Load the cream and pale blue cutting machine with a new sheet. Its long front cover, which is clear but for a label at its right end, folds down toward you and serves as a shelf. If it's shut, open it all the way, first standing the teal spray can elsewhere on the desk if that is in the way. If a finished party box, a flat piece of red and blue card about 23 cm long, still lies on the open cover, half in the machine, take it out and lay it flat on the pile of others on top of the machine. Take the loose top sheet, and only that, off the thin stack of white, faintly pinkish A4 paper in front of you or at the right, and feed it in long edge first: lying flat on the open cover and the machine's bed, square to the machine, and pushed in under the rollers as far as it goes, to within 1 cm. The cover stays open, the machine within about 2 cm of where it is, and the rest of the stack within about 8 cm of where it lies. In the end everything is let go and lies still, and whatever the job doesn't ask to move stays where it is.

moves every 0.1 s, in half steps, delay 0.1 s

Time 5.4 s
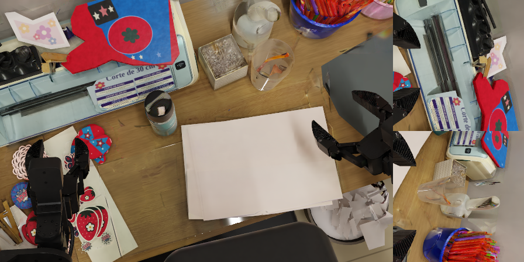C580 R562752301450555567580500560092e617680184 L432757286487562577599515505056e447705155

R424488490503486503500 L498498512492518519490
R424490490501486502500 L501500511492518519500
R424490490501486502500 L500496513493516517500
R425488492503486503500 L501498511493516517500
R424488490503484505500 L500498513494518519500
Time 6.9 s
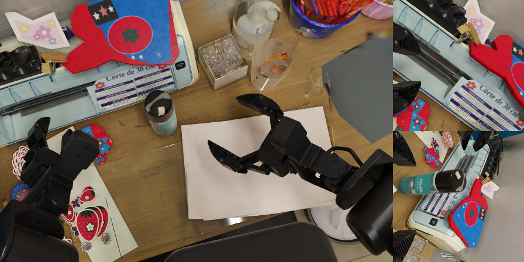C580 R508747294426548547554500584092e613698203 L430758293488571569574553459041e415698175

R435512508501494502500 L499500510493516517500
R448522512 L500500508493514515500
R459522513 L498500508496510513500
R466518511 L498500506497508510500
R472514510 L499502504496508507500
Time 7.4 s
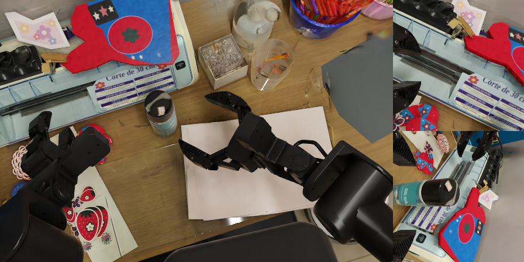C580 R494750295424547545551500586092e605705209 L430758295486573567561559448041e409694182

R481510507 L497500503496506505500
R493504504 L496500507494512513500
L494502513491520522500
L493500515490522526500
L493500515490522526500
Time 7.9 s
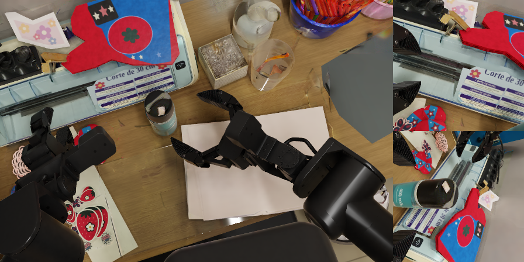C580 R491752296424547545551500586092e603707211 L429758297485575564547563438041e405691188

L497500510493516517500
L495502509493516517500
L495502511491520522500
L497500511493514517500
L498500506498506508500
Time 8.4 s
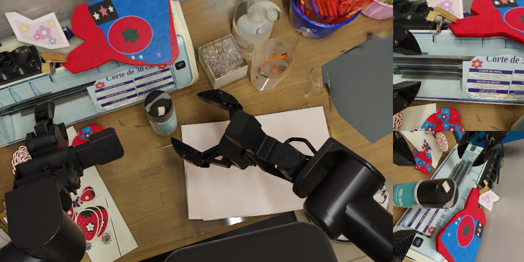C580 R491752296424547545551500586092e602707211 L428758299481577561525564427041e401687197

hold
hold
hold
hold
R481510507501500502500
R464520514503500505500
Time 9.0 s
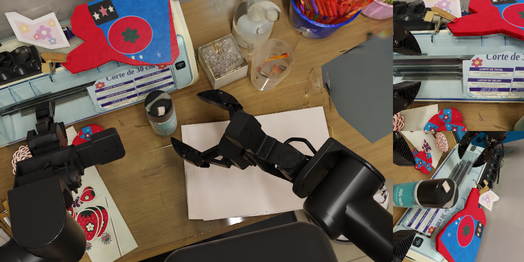C580 R491752297424547545551500586092e602708212 L428758299481577561523564427041e400686199

R459522517502500507500
R466518515
R474514511503500503500
R483504507e499504518
R488506505e502502520
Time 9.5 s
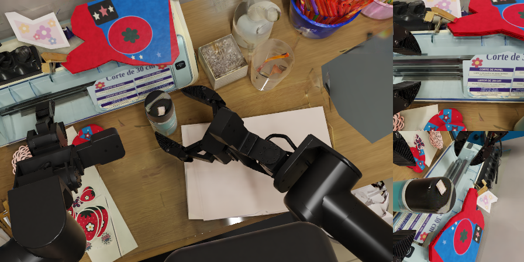C580 R483757300422543546551500586092e596711215 L428758300481577561523564427041e400686199

R488506507501498502500
R486506504
R487506502
R486504504501500502500
R486504504
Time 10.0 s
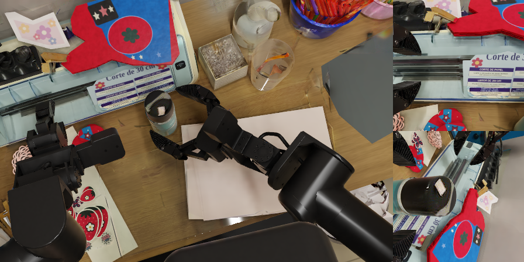C580 R480759301422542546551500586092e595712218 L428758300481577561523564427041e400686199

R488506505e502502520
R493500502e507500519
hold
hold
hold
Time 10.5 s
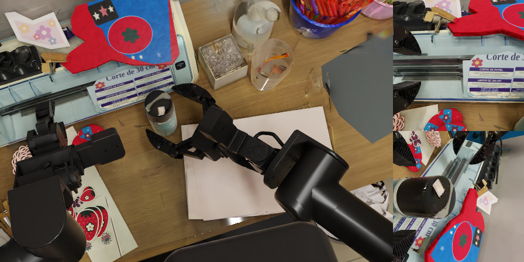C580 R479760302422541546551500586092e594712220 L428758300481577561523564427041e400686199

hold
R500498500501500502460
R500500500501500502460
R501506498498500499460
R501502498498500499460
R500498500500500500460
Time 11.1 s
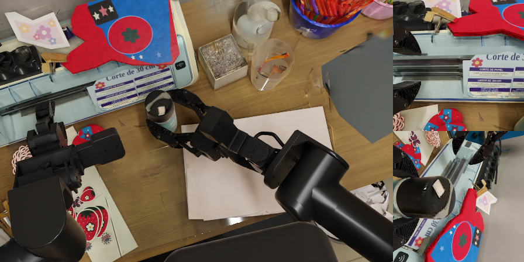C580 R479759302421541546551500586057e595712220 L428758300481577561523564427041e400686199

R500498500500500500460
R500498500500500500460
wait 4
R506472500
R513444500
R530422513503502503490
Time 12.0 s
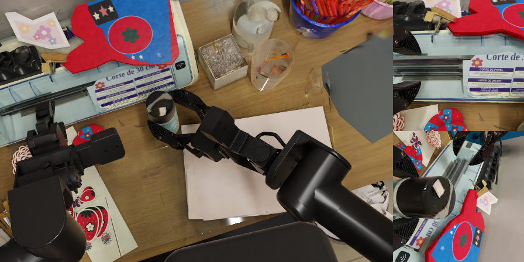C580 R480757301422542546551501586057e596712220 L428758300481577561523564427041e400686199

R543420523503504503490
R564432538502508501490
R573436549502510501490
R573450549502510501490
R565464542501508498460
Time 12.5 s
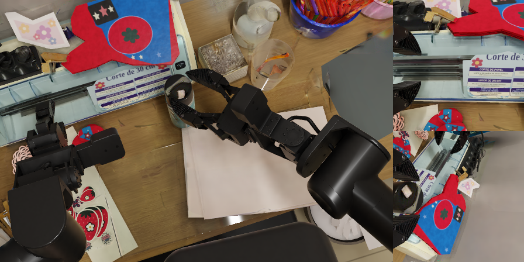C580 R493739309423540550555501583043e603708219 L428758300481577561523564427041e400686199

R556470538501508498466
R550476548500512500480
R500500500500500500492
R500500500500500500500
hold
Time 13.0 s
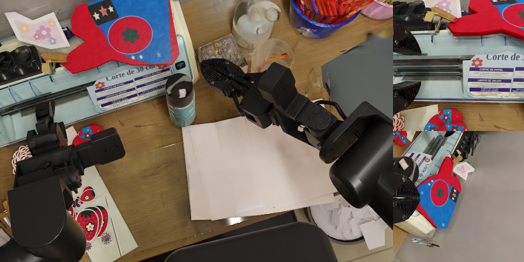C580 R501734315426540554559500581000e606707219 L428758300481577561523564427041e400686199

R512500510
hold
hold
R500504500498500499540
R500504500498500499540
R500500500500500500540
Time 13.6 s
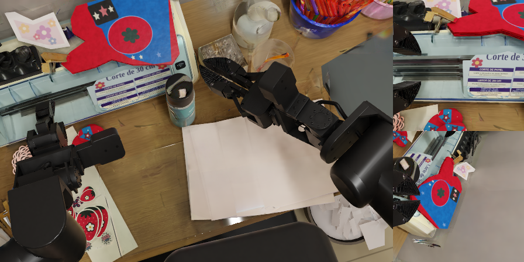C580 R502734316426540554560501580016e606707219 L428758300481577561523564427041e400686199

R499500502500500500540
R499500502500500500540
R500500500500500500540
R500502500500500500526
R500502500500500500514
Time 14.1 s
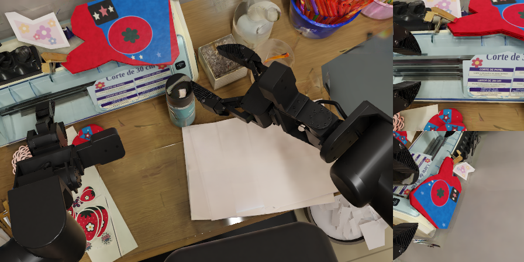C580 R502734316426540554560501580079e606707219 L428758300481577561523564427041e400686199

R500502500500500500505
hold
hold
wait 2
R479502487499500498500
R457504475496500493500
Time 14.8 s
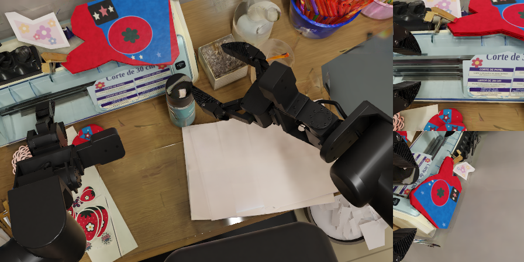C580 R502734316427541555560500580088e606707219 L428758300481577561523564427041e400686199

R443498466495498494500
R441496468495498494500
R452518477495500494500
R460530488
R477550499
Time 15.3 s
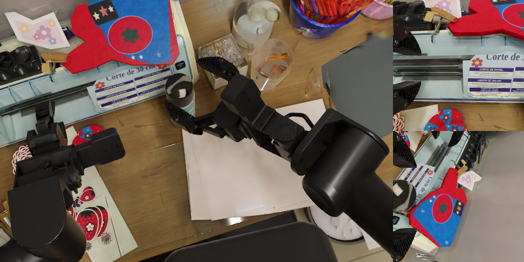C580 R490738310429547553560500580088e598711221 L428758300481577561523564427041e400686199

R487552502
R495536503
R493528502
R494526505
R495528503
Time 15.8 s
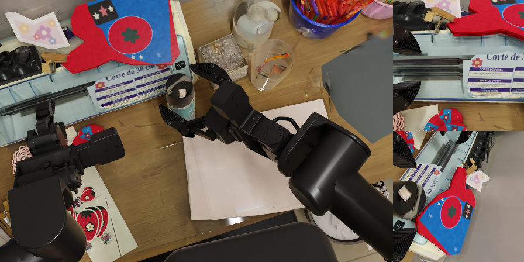C580 R487747310429547553560500580088e597712222 L428758300481577561523564427041e400686199

R498518501
R498512501e505498510
R498512501e507498512
R499514502
R498514501
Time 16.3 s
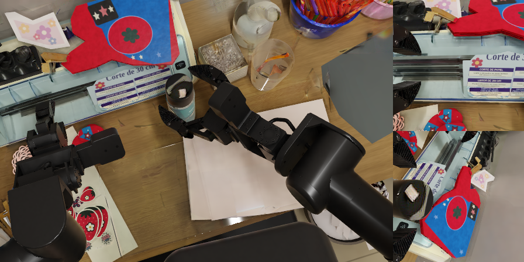C580 R487752311429547553560501580088e597712223 L428758300481577561523564427041e400686199

R498514501
R498514501
R498506501
hold
hold
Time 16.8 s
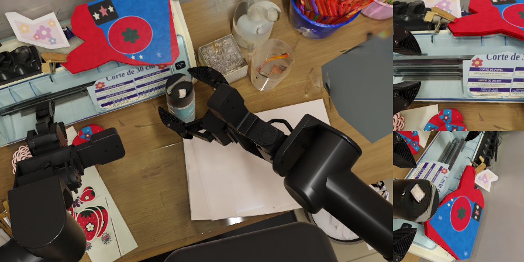C580 R487754311429547553560501580088e597712223 L428758300481577561523564427041e400686199

hold
hold
R500500500500498500460
R500500500500500500460
R502500501500500500460
R500500500500500500460
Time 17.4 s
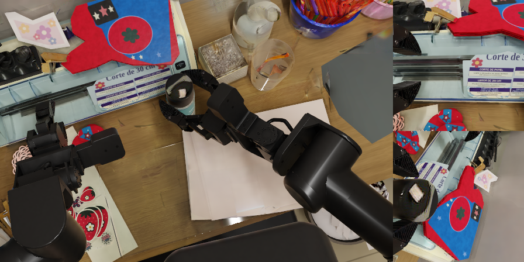C580 R486754311429547553560500580059e597712223 L428758300481577561523564427041e400686199

R501502498500500500460
R502502499500500500460
R502502501500500500460
hold
hold
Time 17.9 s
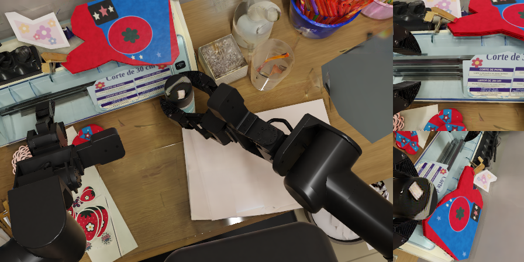C580 R486754311429547553560501580054e597712223 L428758300481577561523564427041e400686199

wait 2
R502482499
R506462495
R507442498
R504430501
R521426513
R535424523503504503490
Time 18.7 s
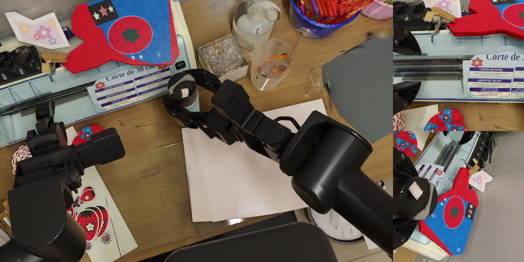C580 R489746310429548552559501580054e599711223 L428758300481577561523564427041e400686199

R552424536505506504490
R556426538507506506490
R555442548507508504490
R547454552505510504490
R533464543505508504490
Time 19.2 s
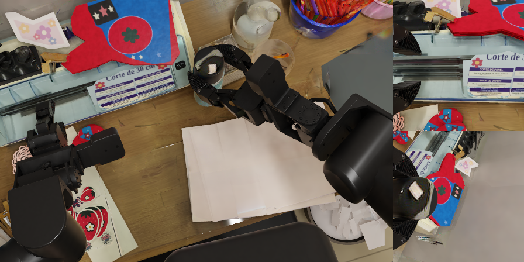C580 R502732318431546556564500577054e603709224 L428758300481577561523564427041e400686199

R524470553505512506490
R518478564505514506490
R517484563505512504490
R503484566503512503490
R490484574503516503490
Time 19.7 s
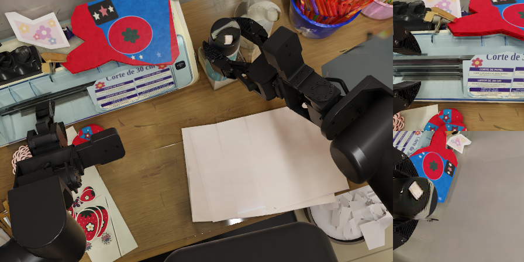C580 R508730332437544564571500570054e600711227 L428758300481577561523564427041e400686199

R484482566505514504490
R477484562503512503490
R476484568501514502490
R475480563503512503490
R476494560503510503490e473500548
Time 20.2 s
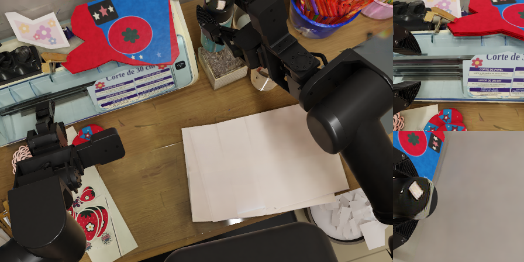C580 R506729348446544572580500560054e589714236 L428758300481577561523564427041e400686199

R475512563504512501490e477496549
R481510549504508501490
R484526526501504502490
R489546517
R489534507e510496509
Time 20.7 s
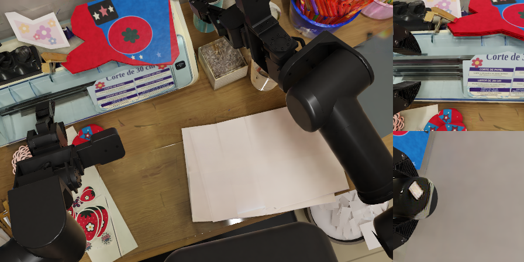C580 R503736359451543576584500554054e584714244 L428758300481577561523564427041e400686199

R493530502e516494509
R494528505
R496536501
R494518498
R494512500
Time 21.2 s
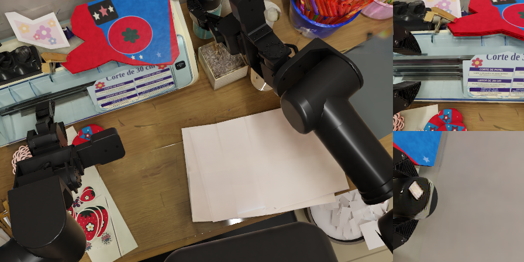C580 R502746359451543576584500554054e586714244 L428758300481577561523564427041e400686199

R493510502e512496510
R494514500e514494510
R495508503
R493502504
R493500502
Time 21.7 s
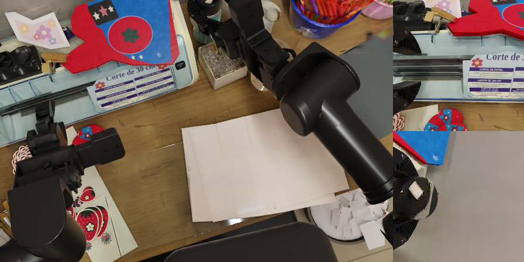C580 R502752359451543576584500554054e587713245 L428758300481577561523564427041e400686199

R493500502
R491500502
R491500502e507496511
R491494502e509496511
R495492503
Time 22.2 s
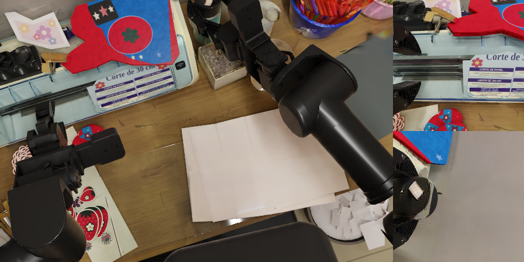C580 R502754359451543576584500554053e587713245 L428758300481577561523564427041e400686199

R495492503
R495492503
R496492501
R496492501
R496492501
R498494501
R498494501
R498496501
hold
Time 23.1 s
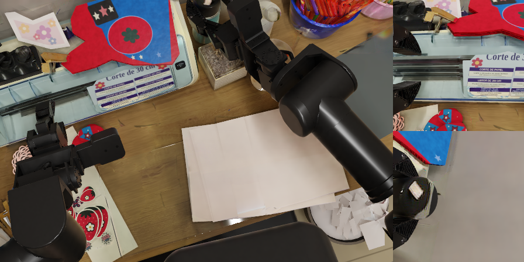C580 R502753359451542576584500554053e588713246 L428758300481577561523564427041e400686199

hold
R500506500
R500510500
R501514498500502500490
R501516498
